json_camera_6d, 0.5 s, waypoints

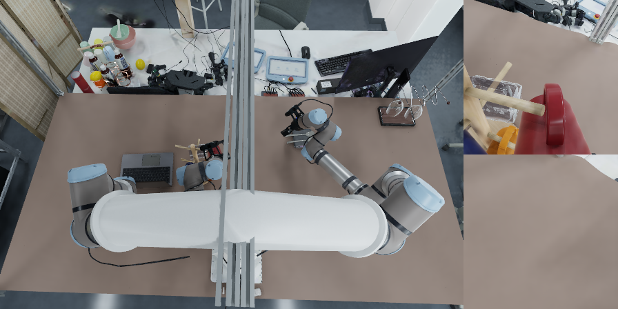R 318 -150 1730, -34 12 93, 72 -61 34, 88. L -78 15 1481, -4 -16 99, 94 -33 -1, 71. Camera 1634, -1 -42 -91
{"right": {"position": [0.318, -0.150, 1.730], "rotation": [-0.610, -0.783, -0.122, 0.716, -0.611, 0.337], "gripper": 0.088}, "left": {"position": [-0.078, 0.015, 1.481], "rotation": [-0.327, -0.930, -0.166, 0.944, -0.330, -0.012], "gripper": 0.071}}

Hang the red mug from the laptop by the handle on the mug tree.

{"right": {"position": [0.318, -0.150, 1.730], "rotation": [-0.610, -0.783, -0.122, 0.717, -0.611, 0.336], "gripper": 0.088}, "left": {"position": [-0.114, 0.021, 1.501], "rotation": [-0.327, -0.930, -0.165, 0.944, -0.330, -0.011], "gripper": 0.031}}
